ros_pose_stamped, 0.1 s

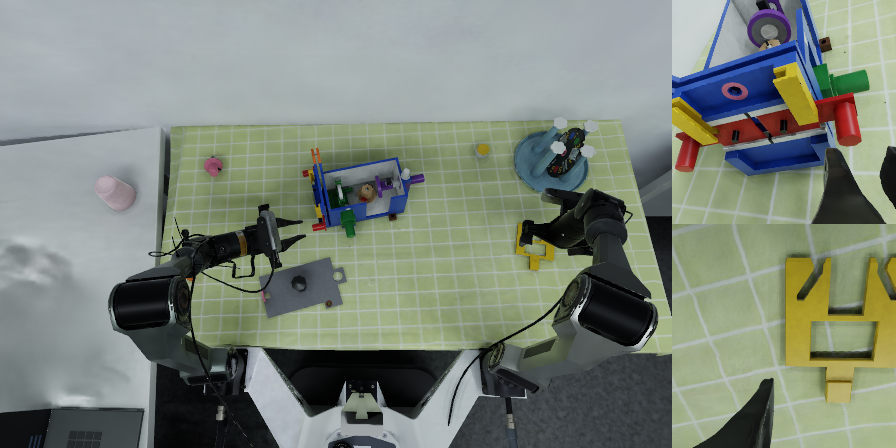R 262 -426 70, -2 1 -100, -22 -98 -1, 99. L 299 139 97, 35 -81 -47, -91 -18 -36, 26. Camera -4 -1 999, 33 5 -94, 0 -100 -6
right_pose: {position: {x: 0.2624, y: -0.4260, z: 0.0698}, orientation: {x: -0.994, y: 0.108, z: 0.013, w: 0.005}}
right_gripper: {position: 0.0989}
left_pose: {position: {x: 0.2987, y: 0.1387, z: 0.0968}, orientation: {x: 0.601, y: -0.612, z: 0.479, w: 0.185}}
left_gripper: {position: 0.0258}

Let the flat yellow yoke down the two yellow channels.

right_pose: {position: {x: 0.2628, y: -0.4251, z: 0.0610}, orientation: {x: -0.994, y: 0.108, z: 0.012, w: 0.004}}
right_gripper: {position: 0.1003}
left_pose: {position: {x: 0.2987, y: 0.1387, z: 0.0966}, orientation: {x: 0.601, y: -0.612, z: 0.479, w: 0.185}}
left_gripper: {position: 0.0250}
